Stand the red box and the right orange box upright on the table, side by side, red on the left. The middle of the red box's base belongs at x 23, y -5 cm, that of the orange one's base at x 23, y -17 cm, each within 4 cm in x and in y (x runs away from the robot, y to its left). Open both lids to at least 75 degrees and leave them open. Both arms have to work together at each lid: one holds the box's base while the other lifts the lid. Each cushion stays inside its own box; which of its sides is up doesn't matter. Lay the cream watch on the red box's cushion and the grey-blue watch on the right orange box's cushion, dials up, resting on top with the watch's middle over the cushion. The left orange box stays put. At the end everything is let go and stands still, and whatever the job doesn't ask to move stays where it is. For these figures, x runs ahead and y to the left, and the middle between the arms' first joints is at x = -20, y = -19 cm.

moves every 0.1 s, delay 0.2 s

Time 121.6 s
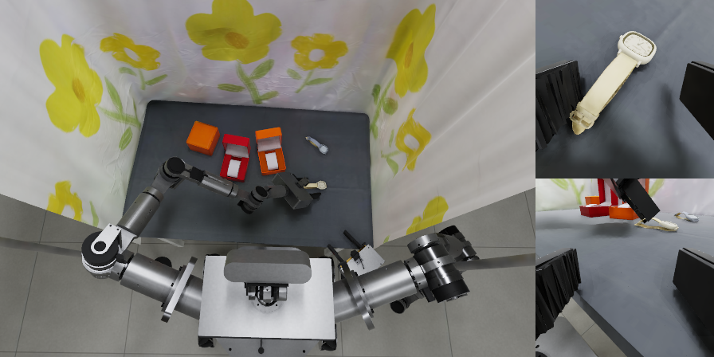C573 R565821290438514577578500563073e654766267 L544820339566571526555478420071e428739332

L501500497
L500500498
L500500497500501500500
L500500497
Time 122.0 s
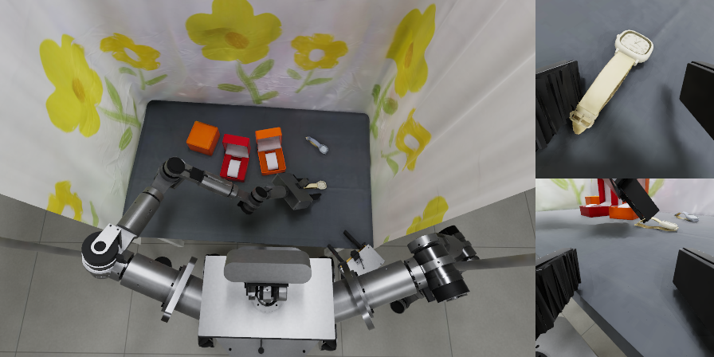C573 R565821290438514577578500563073e654766267 L544820338566571525555478419071e428739332

L500500498
L500500498500501500500
L500500497
L501500497
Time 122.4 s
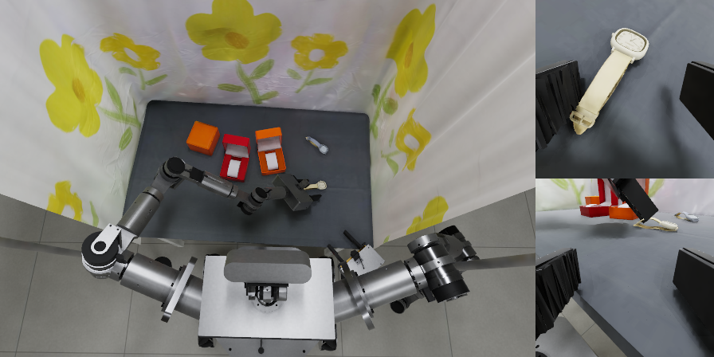C573 R565821290438514577578500563073e654766267 L544819337566571525554478419071e428739332

L501500498
hold
hold
hold
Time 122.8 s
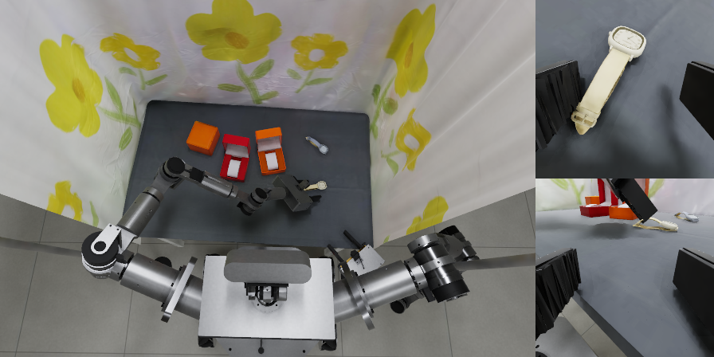C573 R565821290438514577578500563073e654766267 L544819336566571524553478418071e429739332

hold
L504500503503506502494
L508500506506511503494
L507499508505509503500
L506500507504507503492
L507500506504507502494
